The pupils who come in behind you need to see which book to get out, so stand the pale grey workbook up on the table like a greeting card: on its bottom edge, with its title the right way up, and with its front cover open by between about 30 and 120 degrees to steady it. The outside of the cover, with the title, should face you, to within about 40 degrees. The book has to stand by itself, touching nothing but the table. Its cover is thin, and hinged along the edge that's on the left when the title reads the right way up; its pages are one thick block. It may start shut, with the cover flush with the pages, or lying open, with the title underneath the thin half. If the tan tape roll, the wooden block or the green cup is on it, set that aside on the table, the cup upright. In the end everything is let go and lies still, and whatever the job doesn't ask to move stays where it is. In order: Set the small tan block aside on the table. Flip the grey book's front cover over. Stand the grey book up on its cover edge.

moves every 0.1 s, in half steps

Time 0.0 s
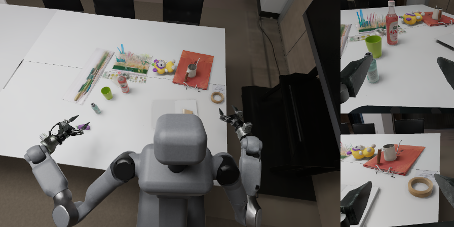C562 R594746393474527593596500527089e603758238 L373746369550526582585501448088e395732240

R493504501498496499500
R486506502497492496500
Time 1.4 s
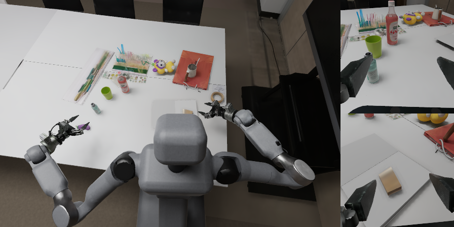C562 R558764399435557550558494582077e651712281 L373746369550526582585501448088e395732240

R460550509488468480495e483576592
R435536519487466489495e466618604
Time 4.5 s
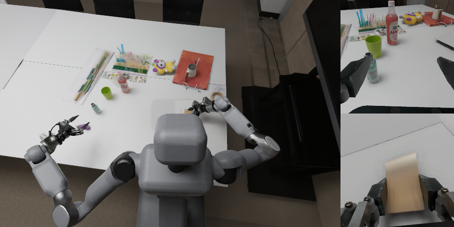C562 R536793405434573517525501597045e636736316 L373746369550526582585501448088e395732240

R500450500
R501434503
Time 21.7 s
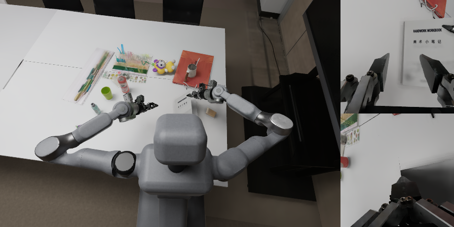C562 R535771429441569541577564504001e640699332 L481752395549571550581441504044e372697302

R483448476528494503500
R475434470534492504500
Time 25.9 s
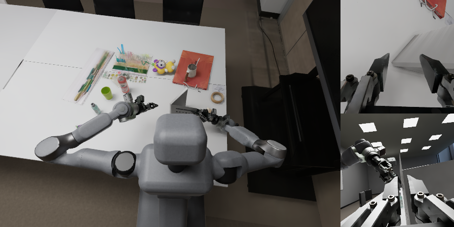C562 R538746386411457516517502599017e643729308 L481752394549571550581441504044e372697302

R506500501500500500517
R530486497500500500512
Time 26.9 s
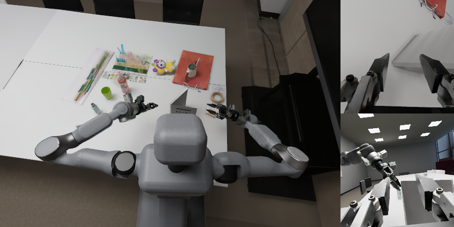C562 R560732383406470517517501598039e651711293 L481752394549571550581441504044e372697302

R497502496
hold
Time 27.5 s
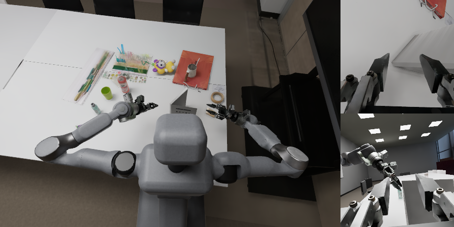C562 R560732383406470517517502599039e651711293 L481752394549571550581441504044e372697302

hold
hold
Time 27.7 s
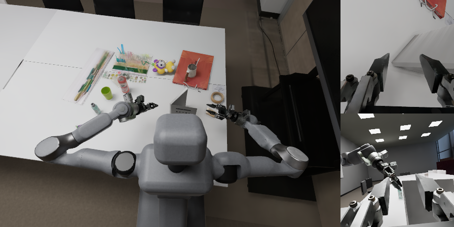C562 R560732383406470517517502599039e651711293 L481752394549571550581441504044e372697302

hold
hold
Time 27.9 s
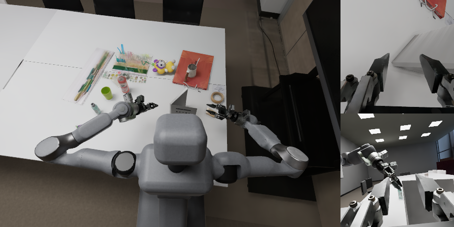C562 R560732383406470517517502599039e651711293 L481752394549571550581441504044e372697302

hold
hold
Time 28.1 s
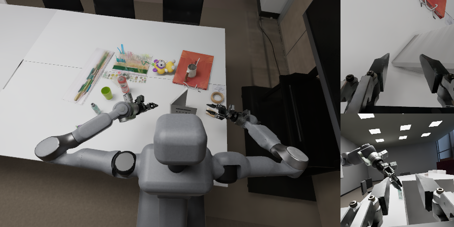C562 R560732383406470517517502599039e651711293 L481752394549571550581441504044e372697302

done
